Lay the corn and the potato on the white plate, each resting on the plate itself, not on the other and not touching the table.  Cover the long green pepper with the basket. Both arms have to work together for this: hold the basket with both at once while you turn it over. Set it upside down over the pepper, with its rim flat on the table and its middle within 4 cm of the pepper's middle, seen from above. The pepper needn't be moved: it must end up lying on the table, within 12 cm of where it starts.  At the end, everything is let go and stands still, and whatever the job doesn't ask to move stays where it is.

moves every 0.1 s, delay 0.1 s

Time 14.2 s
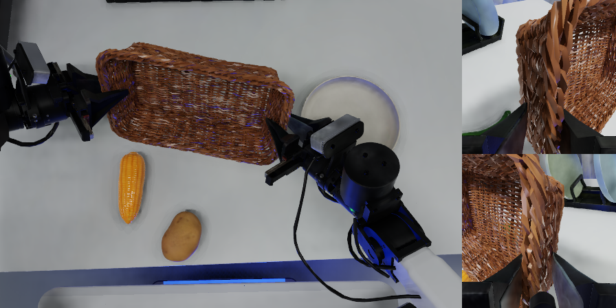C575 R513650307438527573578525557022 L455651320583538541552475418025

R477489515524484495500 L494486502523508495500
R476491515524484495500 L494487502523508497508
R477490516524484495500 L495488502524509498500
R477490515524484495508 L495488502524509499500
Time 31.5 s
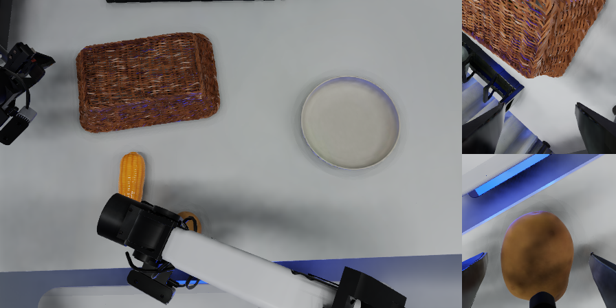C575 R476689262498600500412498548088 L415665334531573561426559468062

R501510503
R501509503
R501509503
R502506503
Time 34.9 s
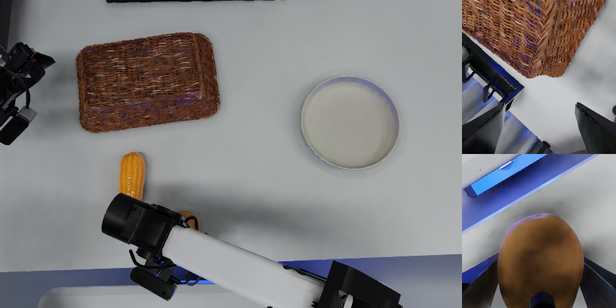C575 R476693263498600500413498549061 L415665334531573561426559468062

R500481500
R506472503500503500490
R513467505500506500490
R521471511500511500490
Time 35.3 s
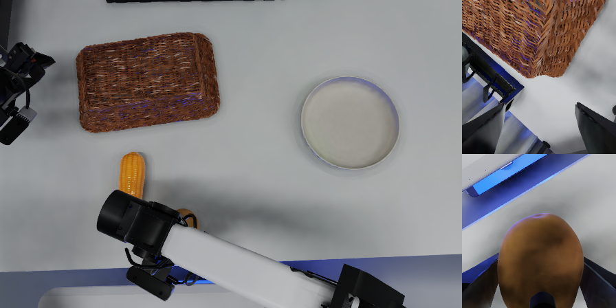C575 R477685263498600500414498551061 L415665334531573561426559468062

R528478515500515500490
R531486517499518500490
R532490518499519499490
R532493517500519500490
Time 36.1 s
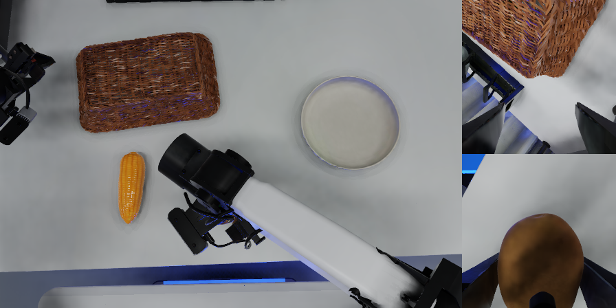C575 R501678277499600501446499584061 L415665334531573561426559468062

R530497519501518501490
R530497519501519500490
R530497518501519500490
R531496518501519501490
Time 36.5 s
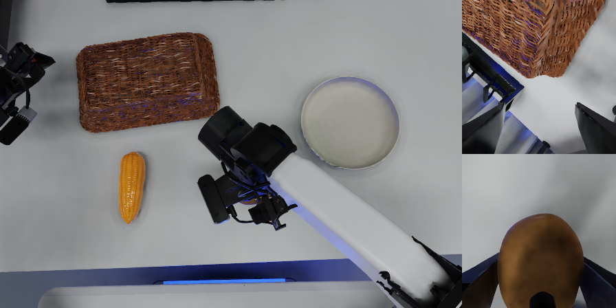C575 R512677285500600501468499595061 L415665334531573561426559468062

R531496519501519501490
R530496519501519501490
R530497518500518501490
R530497518500518501490
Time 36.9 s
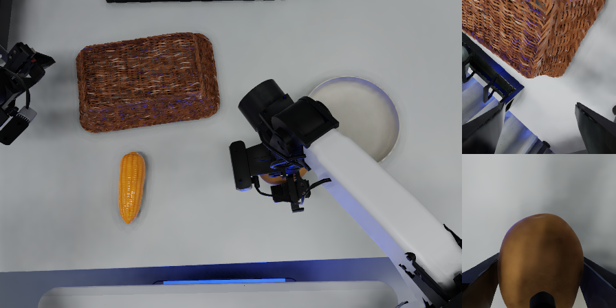C575 R524677292500600502492498600061 L415665334531573561426559468062

R530497518500519500490
R529497518501519501490
R530498518500519500490
R530500519500518500490
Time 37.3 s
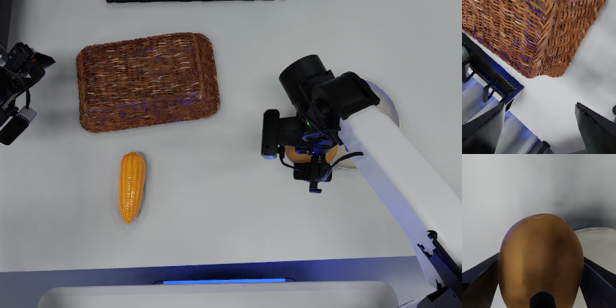C575 R536676300501600502517498599061 L415665334531573561426559468062

R530502518500518500490
R529506517500518500490
R528508518501518501490
R517505512501511501490
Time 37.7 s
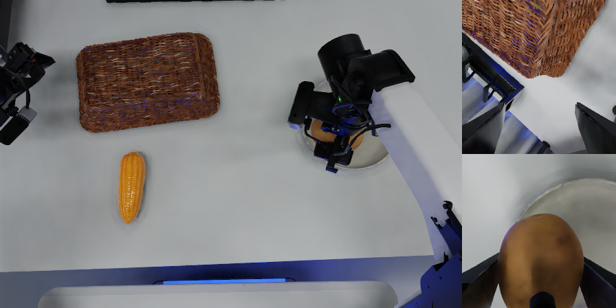C575 R548679306502600500539499592061 L415665334531573561426559468062

R510509510502508501490
R507514508502507501490
R509517508501507500490
R505509506501504500490
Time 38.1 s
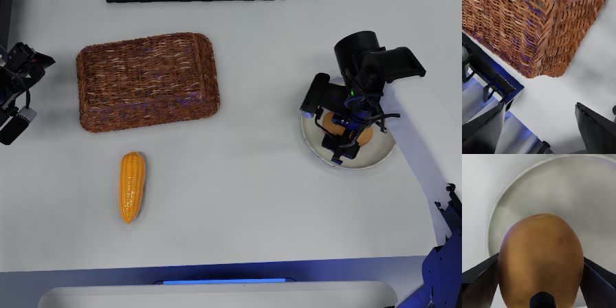C575 R552684309502600501548498588061 L415665334531573561426559468062

R502508503
R499510501
R499510501
R499508502
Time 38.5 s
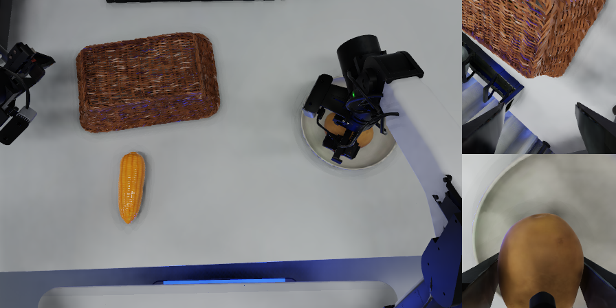C575 R552688309502600501549498587061 L415665334531573561426559468062

R500507501
R500507501
R500508501
R500507501
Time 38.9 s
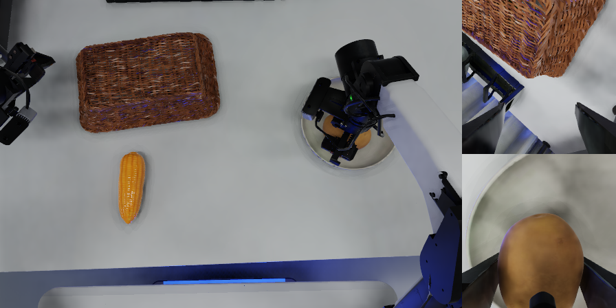C575 R552691309502600502549498587061 L415665334531573561426559468062

R500504501
hold
hold
hold
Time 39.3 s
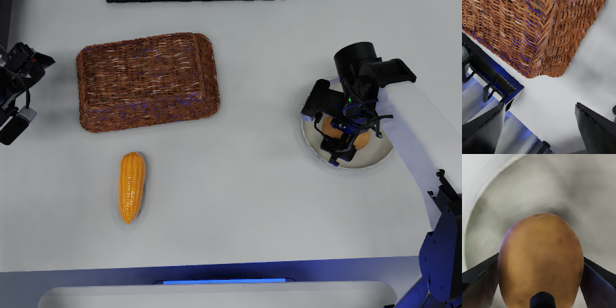C575 R552692310502600502549497587061 L415665334531573561426559468062

hold
R499493500500501500514
R499487500500501500513
R499477499500500500510
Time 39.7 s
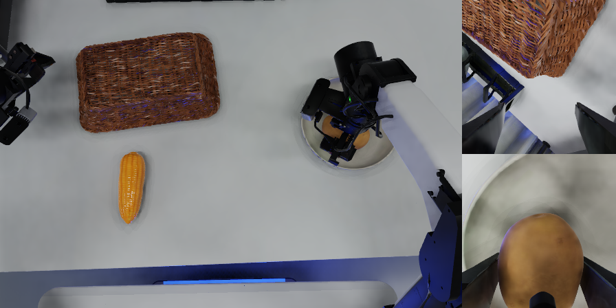C575 R552690310502600502549497587071 L415665334531573561426559468062

R499471498
R495467496500501500500
R490466493500502500500
R481472489501505499500
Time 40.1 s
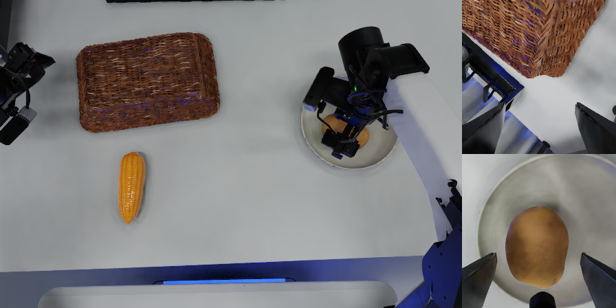C575 R550679310502600503550496586072 L415665334531573561426559468062

R474478488501508499500
R469485487502509499500
R469489488503511499500
R468491488504511499500
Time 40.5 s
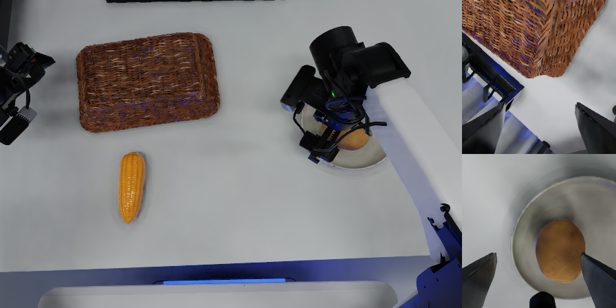C575 R539673305504600506558493581072 L415665334531573561426559468062

R468493489504512499500
R468494489504512499500
R468496489505512500500
R468497489505512500500
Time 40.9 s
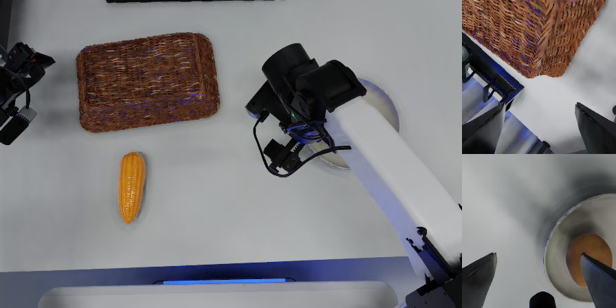C575 R526672301506599510567489573072 L415665334531573561426559468062

R468498490505512500500
R467498491505512500500
R467498491505512501500
R468498491505512502500
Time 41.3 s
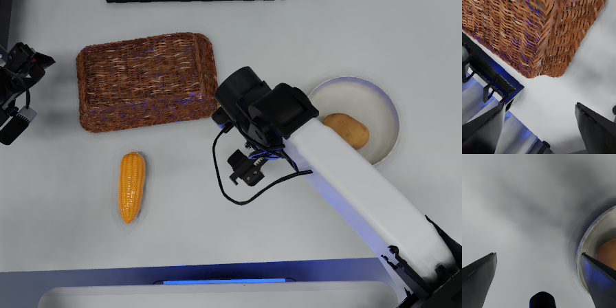C575 R512672296507599514576486563072 L415665334531573561426559468062

R468498491506512502500
R468498491506512502500
R467498492506512502500
R467498492506512503500
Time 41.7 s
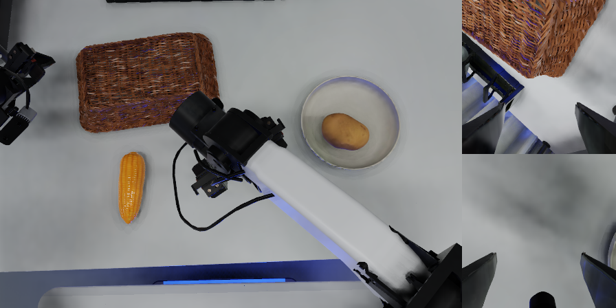C575 R499671292506598519584485552072 L415665334531573561426559468062

R468498491506511503500
R468498491506511503500
R468498492506511503500
R468498492505512504500
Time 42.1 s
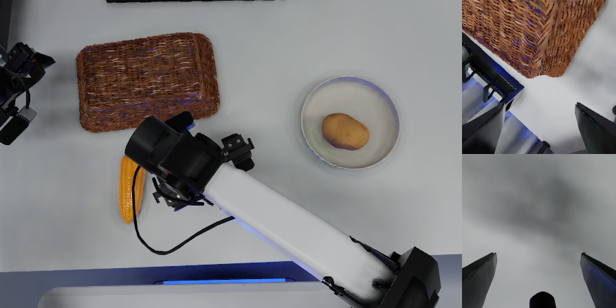C575 R485671287504597525591486540072 L415665334531573561426559468062

R468498491505512504500
R469499491505511504500
R469500491505511504500
R469500492505511505500
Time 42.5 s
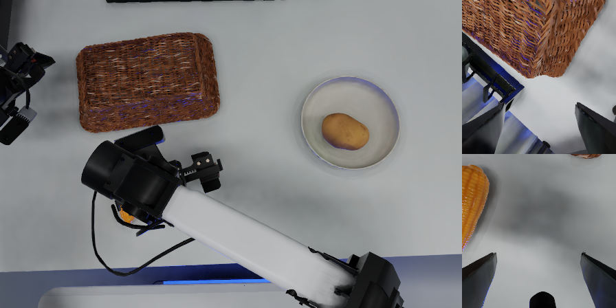C575 R472671283501596529596491527072 L415665334531573561426559468062

R469501493505511505500
R482500496504508503500
R485502497503507502500
R483501499504507503500
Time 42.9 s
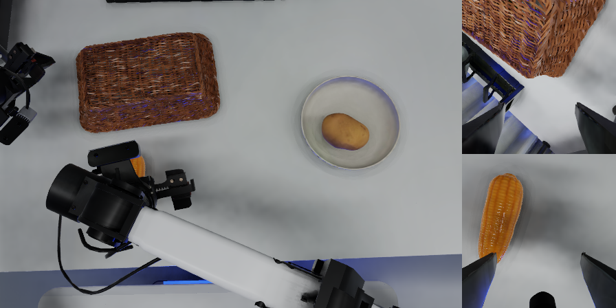C575 R462672280498595532598496517072 L415665334531573561426559468062

R482503498504506503500
R488502498503504501500
R492503502503503501500
R494505503503503500500
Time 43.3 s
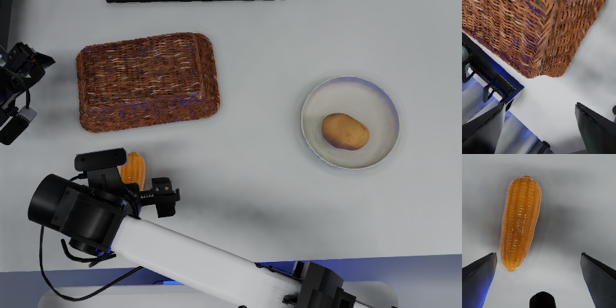C575 R456673279496594534599500512072 L415665334531573561426559468062

R493506503503503501500
R493505502502502501500
R493504503503502501500
R493505503502502501500
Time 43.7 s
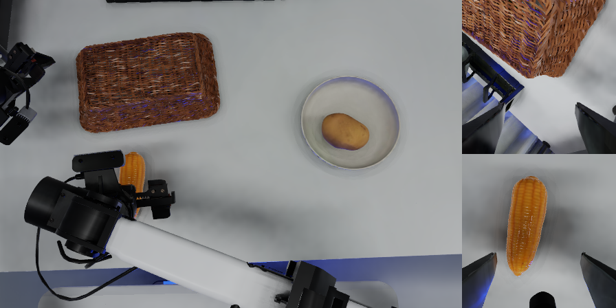C575 R454675279496594535600501509072 L415665334531573561426559468062

R493505502503502501500
R495503502502502500500
R497501502
R501501503
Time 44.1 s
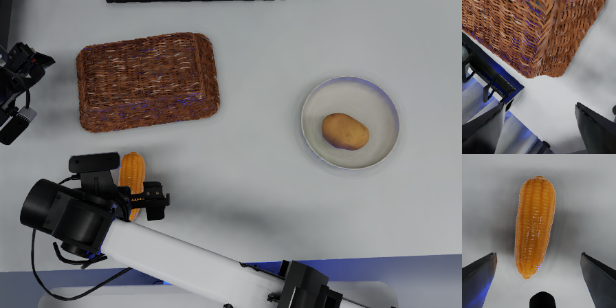C575 R452676279495594535600503508072 L415665334531573561426559468062

R502501502
R502500502
R502500502
R501500503
R501500503
R502500502
R502501502
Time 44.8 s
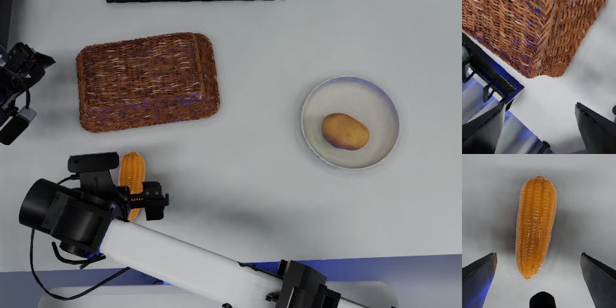C575 R452676279495594535600503508072 L415665334531573561426559468062

R502501502
R501500503
R501500503
R501499503
R501499503
R501499503
R501499503
R501500503
R501500502
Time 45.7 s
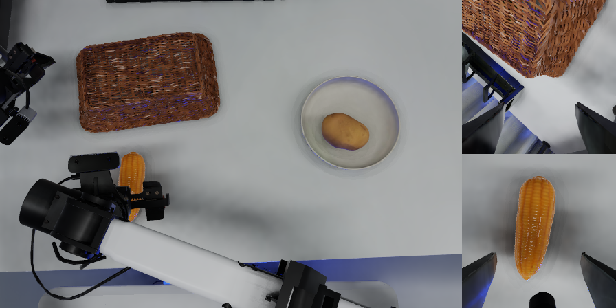C575 R452676279495593536600502507072 L415665334531573561426559468062

hold
hold
hold
hold
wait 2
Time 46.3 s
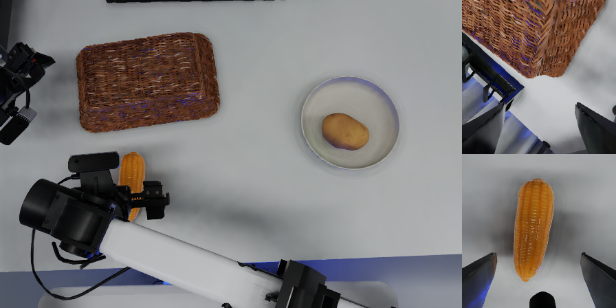C575 R452676279496593536600502507072 L415665334531573561426559468062

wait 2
R498507504500500500506
R497514508501499500506
R495522512
R495525515
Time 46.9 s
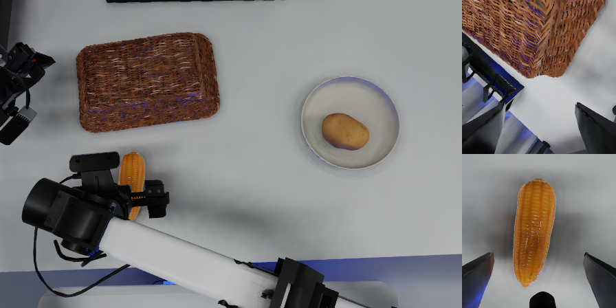C575 R451681281496593537600501508078 L415665334531573561426559468062

R496516510
R497514508
R497514507
R498516508
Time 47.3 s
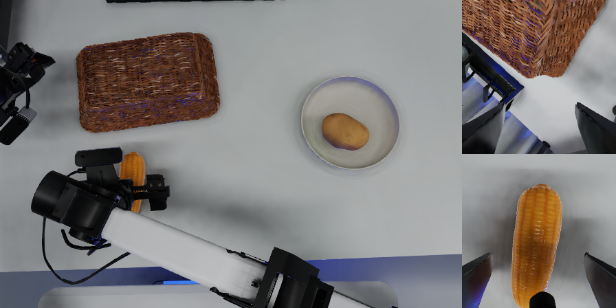C575 R450687285496593537600501508078 L415665334531573561426559468062

R498511505
R498509504
R498509503
R499510504
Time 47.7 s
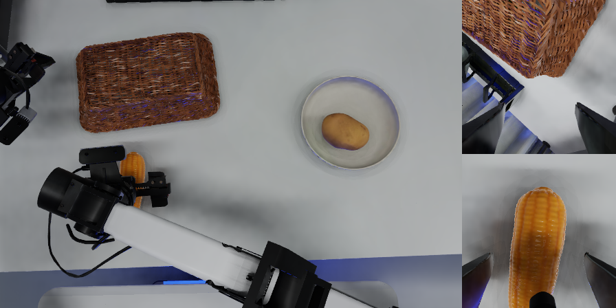C575 R450691286496593538600501508078 L415665334531573561426559468062

R499509504
R498508503
R498508503
R499508502
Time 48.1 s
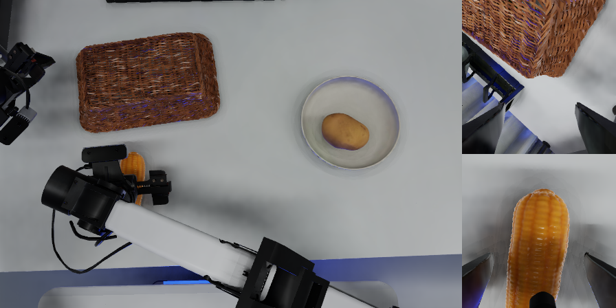C575 R450694288496593538600501508078 L415665334531573561426559468062

R499506502
R499503501
hold
hold
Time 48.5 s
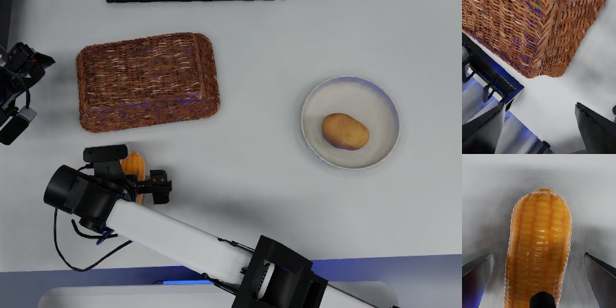C575 R450695288496593538600501508078 L415665334531573561426559468062

hold
R499501500499499501460
R499501500499499501460
R500500500499500500460
R500499500500500500460
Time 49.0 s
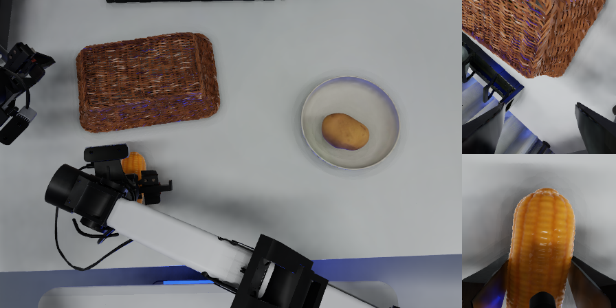C575 R450696288496593537600501508044 L415665334531573561426559468062

R500499500500500500460
R500499500500500501460
R500500500500500500460
R499490500500500501490
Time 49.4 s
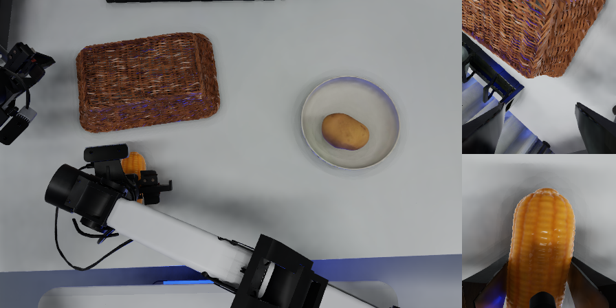C575 R450696288496593537600501508044 L415665334531573561426559468062

R500480500
R500470499500500502490
R500463499501500503490
R505460501501499503490
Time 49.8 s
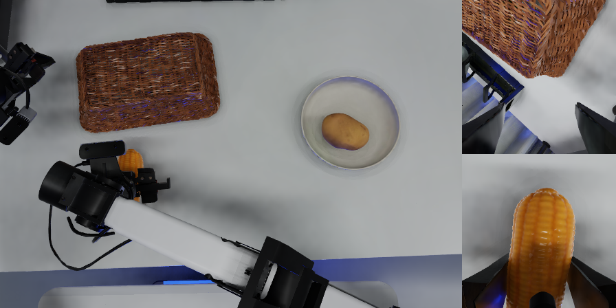C575 R449688288494593537600503508044 L415665334531573561426559468062

R510461503500497501490
R520469506498494498490
R529477508497492496490
R534484511497491496490
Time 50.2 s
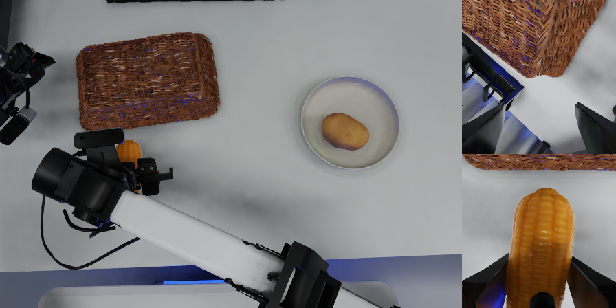C575 R456676290493593535599502514044 L415665334531573561426559468062

R534488512496490496490
R532491512496489497490
R531493510496488497490
R531494510496488498490
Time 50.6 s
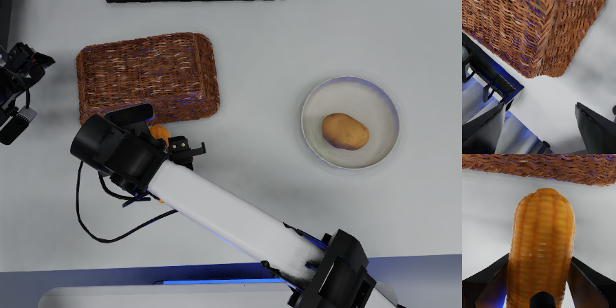C575 R470674295496596529597497525044 L415665334531573561426559468062

R531494511496488498490
R531495512497488499490
R531495511497488499490
R531495511497488500490
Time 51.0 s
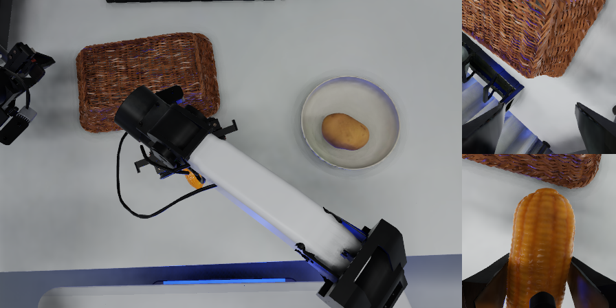C575 R483674300496597522592495538044 L415665334531573561426559468062

R531495511497488501490
R530495511497487502490
R530494511497487502490
R530494511497487502490
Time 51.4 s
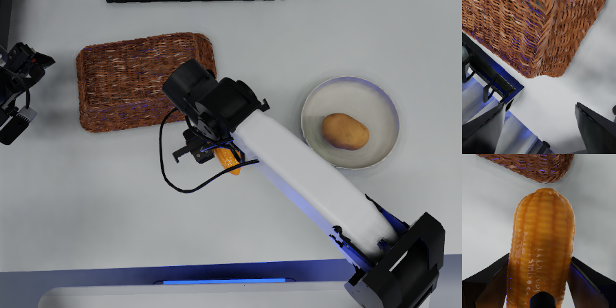C575 R497673305494598516586497550044 L415665334531573561426559468062

R530495510497488503490
R531496509498488503490
R531495509498487504490
R530494510499487504490
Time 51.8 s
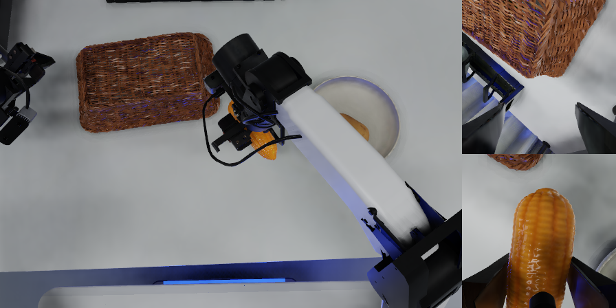C575 R510673309490599511579501561044 L415665334531573561426559468062

R529495510499487505490
R529495509499487505490
R529495509499487505490
R530495509500488506490
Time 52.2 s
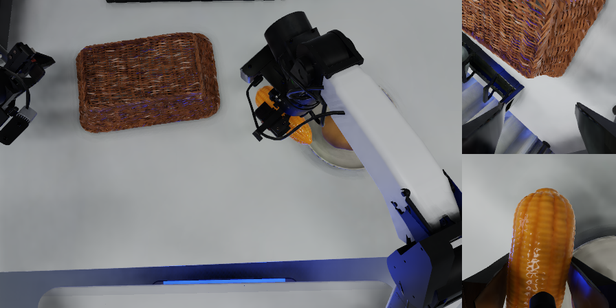C575 R523673314485599507570505571044 L415665334531573561426559468062

R529494509501488506490
R528494510502487507490
R528495510502487507490
R527496510502488507490
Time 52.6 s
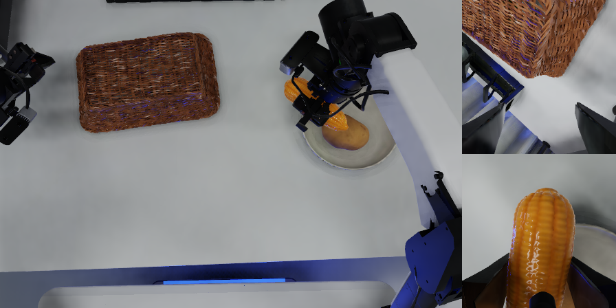C575 R537672319479597506560508580044 L415665334531573561426559468062

R528498510502488507490
R527499510503488507490
R527500510504488507490
R526504510505489507490
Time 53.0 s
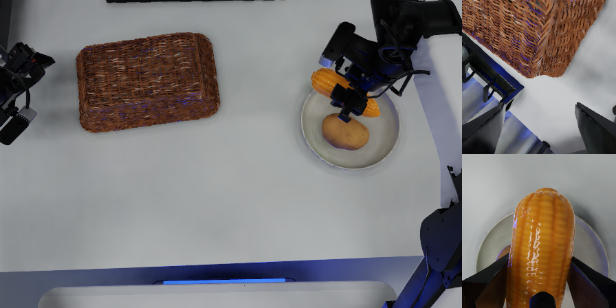C575 R550673324473596506549508587044 L415665334531573561426559468062

R525507510505489508490
R518515509505490507490
R512522508505492506490
R503525505503495505490
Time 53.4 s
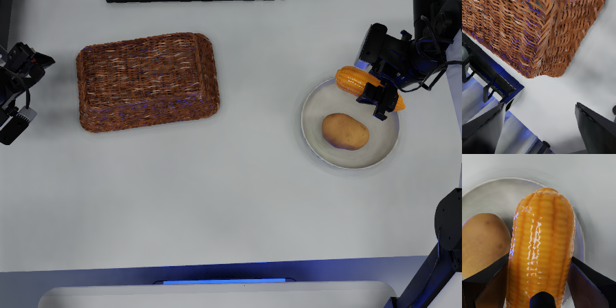C575 R560680327467594507540507592044 L415665334531573561426559468062

R497523503502497504490
R494518502502499504490
R494509502502499504490
R494507502501499504490
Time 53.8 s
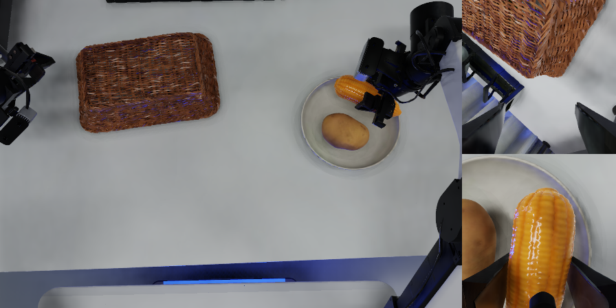C575 R561688327466594507538507592044 L415665334531573561426559468062

R494508501501499504490
R494508500501500503490
R494506500501500503490
R495505501501500503490
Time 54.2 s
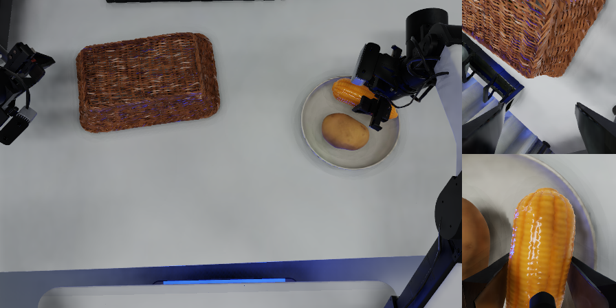C575 R561692327466594507538506592044 L415665334531573561426559468062

R495505501500500503490
R495505500500500503490
R495505500500500503490
R495502500500500503490
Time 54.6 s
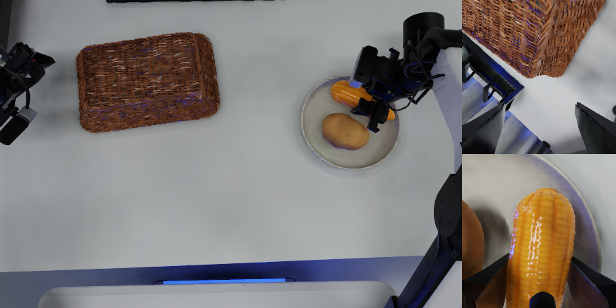C575 R561695327466594507538506592044 L415665334531573561426559468062

R495499500500500503490
R495499500500500503490
R495499500500500503490
R495499500500500503490
R495499500500500503490
R495499500500500503490
R496499500
